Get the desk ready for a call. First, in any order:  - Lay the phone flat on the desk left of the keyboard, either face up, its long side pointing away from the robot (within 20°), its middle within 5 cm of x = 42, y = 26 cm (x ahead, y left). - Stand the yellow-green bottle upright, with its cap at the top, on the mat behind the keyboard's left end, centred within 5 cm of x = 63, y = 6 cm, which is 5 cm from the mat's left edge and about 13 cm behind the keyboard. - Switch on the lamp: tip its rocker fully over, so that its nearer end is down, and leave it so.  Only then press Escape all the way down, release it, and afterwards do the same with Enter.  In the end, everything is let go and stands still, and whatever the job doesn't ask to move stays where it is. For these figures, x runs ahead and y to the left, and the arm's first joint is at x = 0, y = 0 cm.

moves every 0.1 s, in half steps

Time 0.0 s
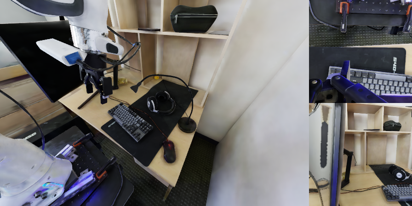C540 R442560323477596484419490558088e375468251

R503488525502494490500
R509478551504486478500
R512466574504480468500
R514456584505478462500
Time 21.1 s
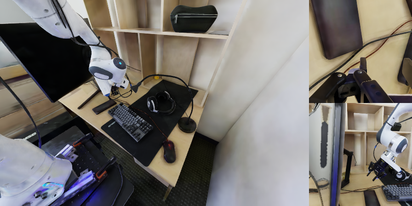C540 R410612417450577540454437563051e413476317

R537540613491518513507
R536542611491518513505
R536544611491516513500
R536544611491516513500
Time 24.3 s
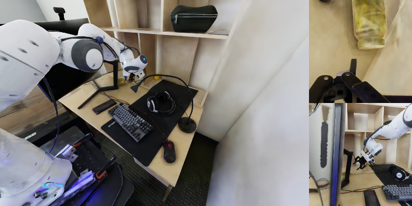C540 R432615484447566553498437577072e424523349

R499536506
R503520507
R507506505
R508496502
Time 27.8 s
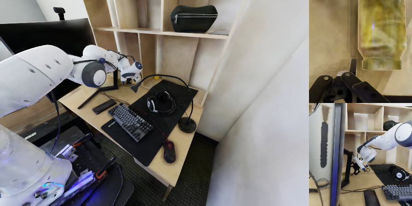C540 R420629494446566553491433574072e417543354

R492524519500500498486
R491522515500498498460
R492516511500498498460
R492512511500498500460
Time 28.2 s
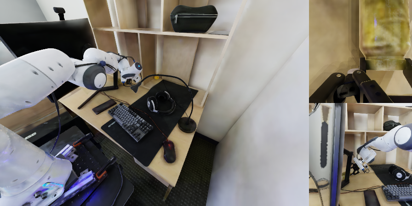C540 R420630495447566553491433574052e416546355

R492512509500498500460
R492512509500498500460
R492512509500498500460
R495510507
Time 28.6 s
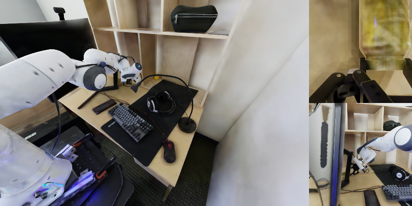C540 R420630495447566553491433573052e416547355

R495510507
R495510505
R497510506
R516496491496514501490
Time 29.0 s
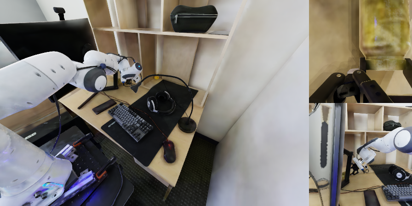C540 R419630496446565553492433574052e416549355

R535480478491526506490
R551466467486538511490
R564452453483546513490
R574436441482548511490
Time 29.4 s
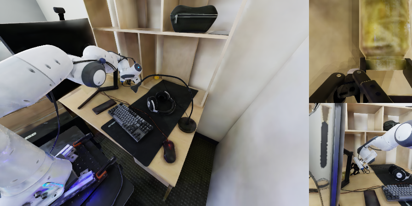C540 R424631494452565558509438578052e417541354

R576422433480548508490
R573412426478542498490
R572408422476538487490
R568412419474532475490
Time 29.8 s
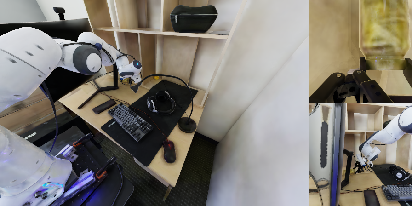C540 R434626487464572559524446581052e418526352

R567418417472526466490
R565422417469524461490
R565424417471522460490
R564426419471522460490
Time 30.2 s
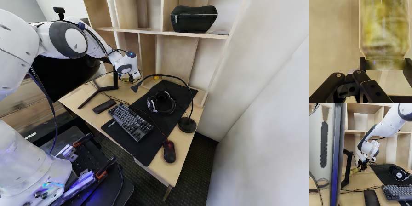C540 R443621477484586548523456587052e409514351

R563428416473522460490
R561430416475522461490
R555434415475522461490
R549436412475522461490
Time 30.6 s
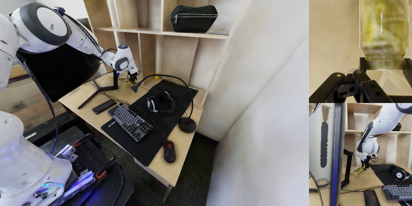C540 R452618467508594533522466591052e398508350

R546438411475520463490
R540442408474520465490
R538444408476520467490
R538446408476520467490
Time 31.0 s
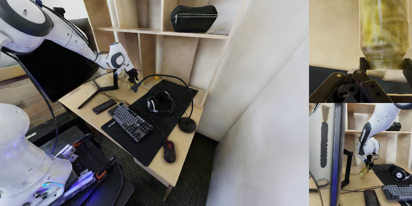C540 R457614455531594517524475594052e386506349

R536450409476518467490
R536454409474518465490
R537460411474518465490
R537466413475518463490
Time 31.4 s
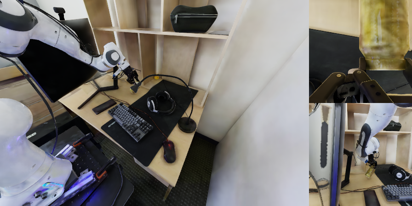C540 R462610442549587499529485595052e375506348

R537468415475518463490
R537470415473518462490
R535470415473518462490
R533470421474516465490
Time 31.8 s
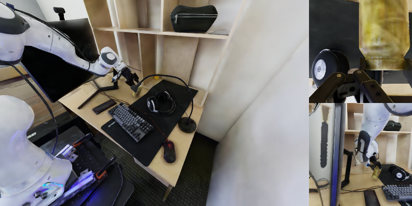C540 R466609429564574482535493593052e366511348

R530472428477514469490
R526472440481512474490
R521478453487508485490
R520478461490506488490
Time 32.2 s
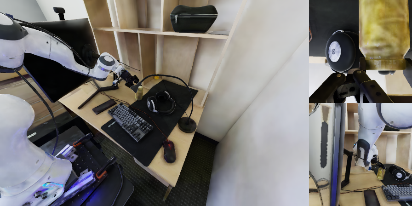C540 R468608422573563472539496592052e361517349

R517476465490506490490
R515476466492508490490
R510478467491506492490
R510478471491506494490
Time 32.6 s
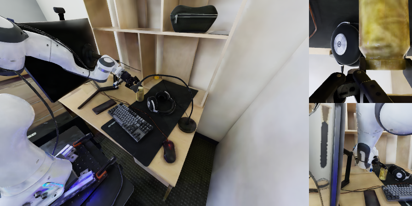C540 R470607418576557467541498591052e359520349

R510478471491506494490
R510478471493506495490
R508480477495504495490
R507480483
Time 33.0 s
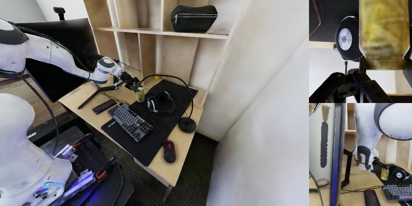C540 R471607415577552464542499591052e358522349

R505482485
R505482487
R505480487
R504484491
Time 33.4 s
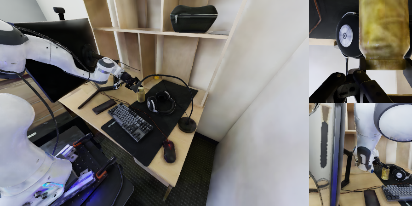C540 R472606414578551464543498590052e357522349

R500490492
R495496495497500506490
R493498497497500506490
R492500498499500506490
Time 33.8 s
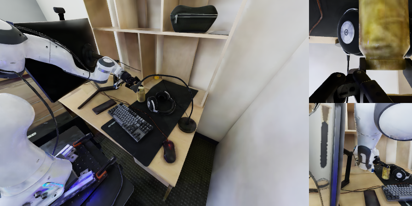C540 R472604414578551463544499590052e357521349

R494502499
R496504499
R498506500
R498506502
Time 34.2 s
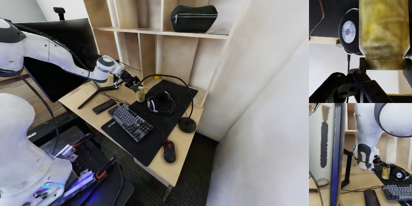C540 R471604413577552463544500590052e357520348

R500506502
R502506502
R502504502
R504502503
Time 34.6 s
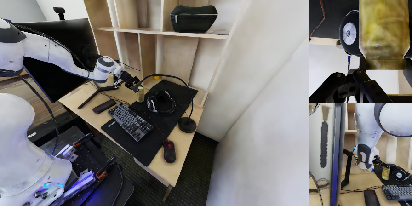C540 R471605413577552463544500590052e357520348

R504502503
R504500503
R504500503
R504500503
R501500504
R501500504
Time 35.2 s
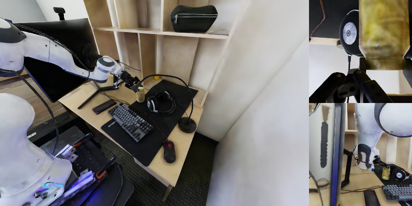C540 R471605413577552462544500590052e357520348

R499500504
R499500504
R499512506497500493490
R498524508495500485490
R499526506497502485490
R504524503497502485490
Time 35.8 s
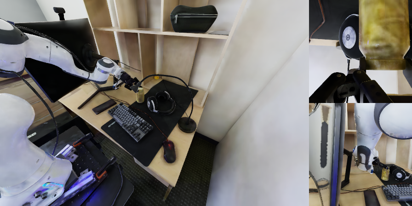C540 R470607414577551463543500590052e358521349

R508516500498502487490
R510510500498502489490
R510504500498502491531
R510502500500502492531
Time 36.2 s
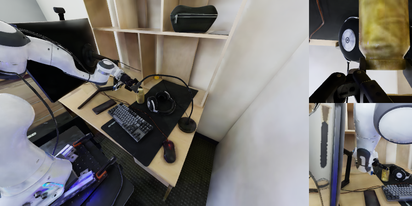C540 R470609414578550463543500590052e357523349

R508502500500502492531
R507504497500502492522
R507504497498502491513
R506504499499502494500
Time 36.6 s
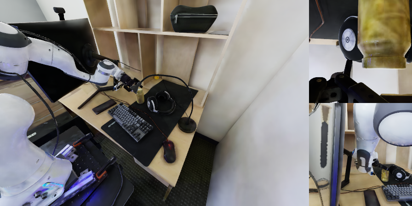C540 R470609414579548462544500590082e357525350

R506500501
hold
hold
hold
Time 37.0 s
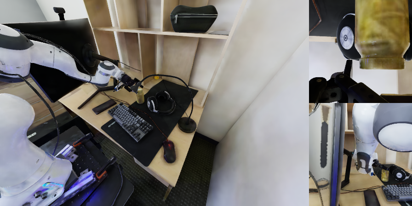C540 R472609414580546461544499590082e357527350

R494500499
R494502497
R494502497
R494476497
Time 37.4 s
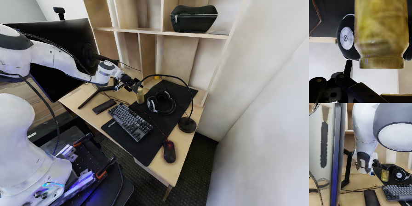C540 R472609414580546461544498590082e357526350

R496448497
R504424499499496506500
R511412498500492512500
R534430494504482523500
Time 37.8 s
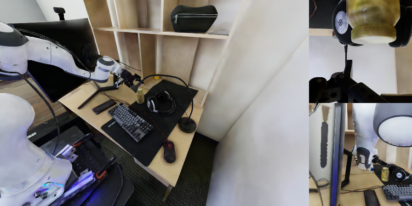C540 R474599416580546463543497590082e357523349

R554452492506474532500
R571476489509466538500
R578494488510464543500
R579502491510462545490
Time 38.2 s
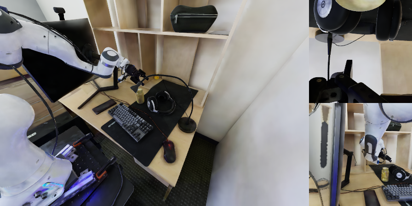C540 R486593416577558476532497595081e364511347

R574508494511460547490
R567514499511458547483
R561514501513456547492
R556512505515456548483
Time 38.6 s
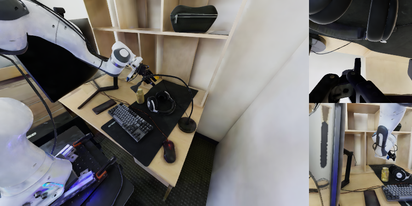C540 R502594415568573490516498599062e381500345

R555510509517456548490
R553506510518456546481
R556498515518456544490
R559494520519456540480
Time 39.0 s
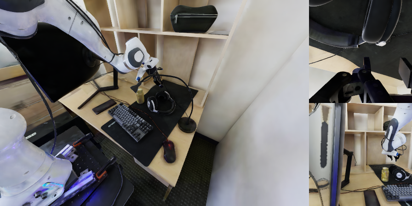C540 R514597413550586506500493600041e404492338

R563494522519458538489
R565502521520458534480
R566512519516460534489
R562528518514462531481
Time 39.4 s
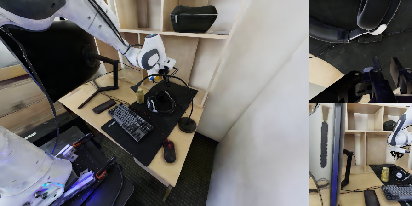C540 R526597413531593521485483597020e424492330

R561538520513464529491
R561560524511466527482
R558576525510470522490
R550586528509476516491
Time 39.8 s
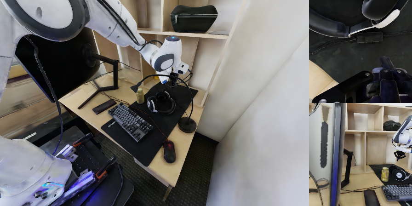C540 R535603412514595529475475593000e438499326

R537586528508482512500
R525576527505486507500
R513554527503488505500
R508544524504492503500
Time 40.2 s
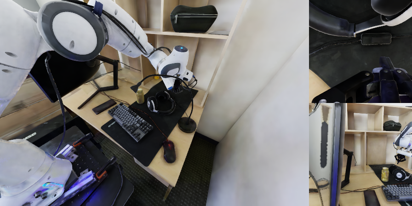C540 R540612413509595532471472592000e445508326

R502536521504492503500
R501536516502494502500
R500536512502494500500
R500536510502494500500
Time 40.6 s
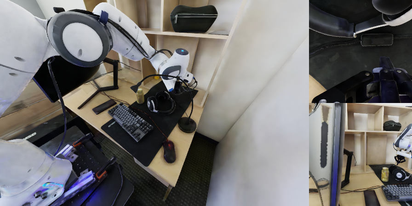C540 R540615414508594532471471591000e446512327

R500534510502494500500
R500534510
R500532510
R498526512
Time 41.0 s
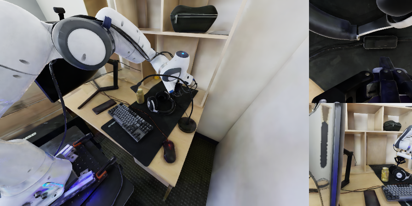C540 R541618414507595532471471591000e447513327

R498520512
R498516512
R498514512
R496514509
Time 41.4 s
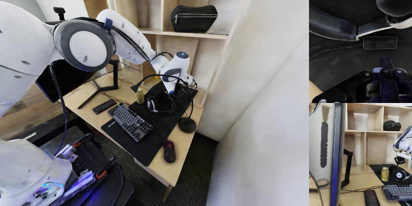C540 R541619415507594532470471591000e447514327

R498514508
R501510506
R503504505
hold
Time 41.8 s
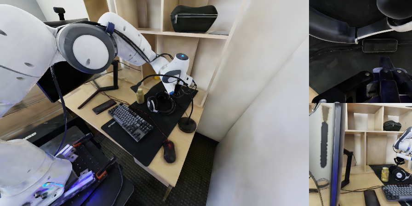C540 R540621415506594533469471590000e448516328

hold
hold
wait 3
R498506500
R498512500
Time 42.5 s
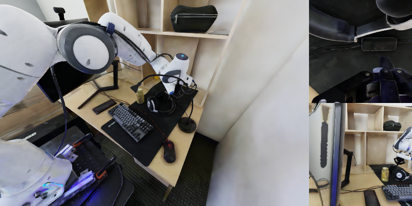C540 R541621416507594533469471590000e448516328

R498516502
R498520502
R500520502
R500518502
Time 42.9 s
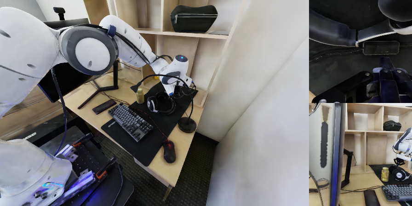C540 R540623416507594533469471590000e448517328

R501518504
R501518504
R501518504
R501520504
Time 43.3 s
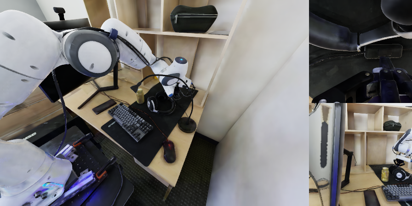C540 R540626416507594533469471590000e449519328

R501520504
R503518505
R503518505
R503518505
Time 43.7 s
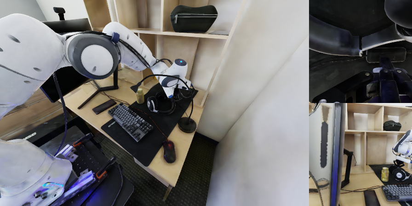C540 R540628416507594533469471590000e449520329

R504518503
R502516502
R502516502
R503516505
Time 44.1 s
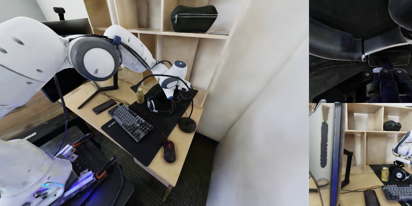C540 R540631416507594533469471590000e449522329

R503518505
R503518505
R503522505
R503524505
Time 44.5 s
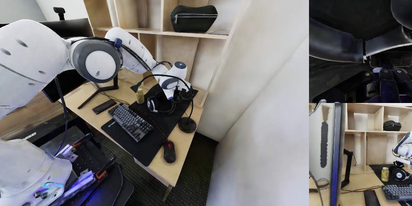C540 R541632416507594533469471590000e450523329

R503526505
R501532504
R501538504
R500500500
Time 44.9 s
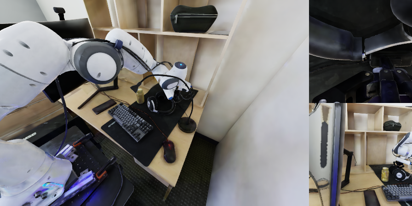C540 R541632417507594533469470590000e450524329

R500500500
hold
R498504498
R500470498498502500500
